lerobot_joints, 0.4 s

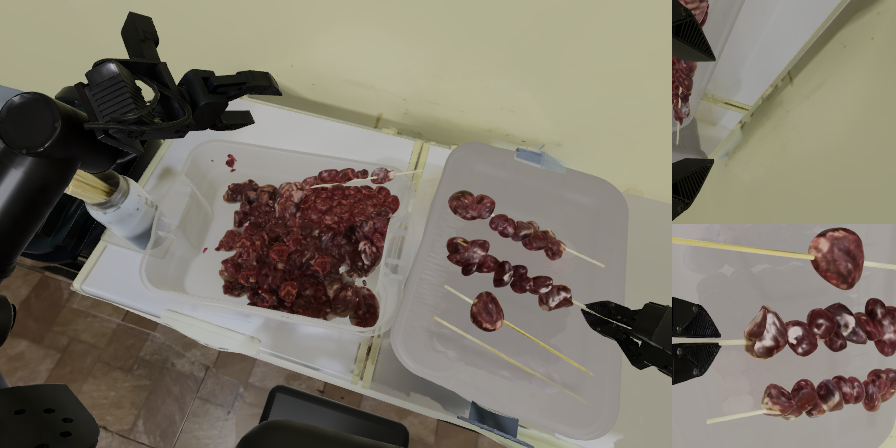R joints 14 -45 -24 -129 20 26 82, 407 -363 233, 45 29 -85, 89 -25 38, 3. L joints -32 65 -13 -104 148 31 50, 572 286 371, 69 -42 -59, 24 -64 73, 84. Camera 155 26 862, 41 13 -90, 29 -96 0
{"right_j1.pos": 13.8, "right_j2.pos": -45.4, "right_j3.pos": -24.0, "right_j4.pos": -128.7, "right_j5.pos": 20.3, "right_j6.pos": 25.8, "right_j7.pos": 81.9, "right_grip.pos": 3, "left_j1.pos": -32.2, "left_j2.pos": 64.8, "left_j3.pos": -13.4, "left_j4.pos": -103.7, "left_j5.pos": 147.7, "left_j6.pos": 30.7, "left_j7.pos": 49.8, "left_grip.pos": 82}

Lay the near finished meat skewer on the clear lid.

{"right_j1.pos": 14.7, "right_j2.pos": -44.7, "right_j3.pos": -23.5, "right_j4.pos": -126.9, "right_j5.pos": 20.6, "right_j6.pos": 23.9, "right_j7.pos": 80.2, "right_grip.pos": 0, "left_j1.pos": -32.2, "left_j2.pos": 64.8, "left_j3.pos": -13.4, "left_j4.pos": -103.7, "left_j5.pos": 147.7, "left_j6.pos": 30.7, "left_j7.pos": 49.8, "left_grip.pos": 83}
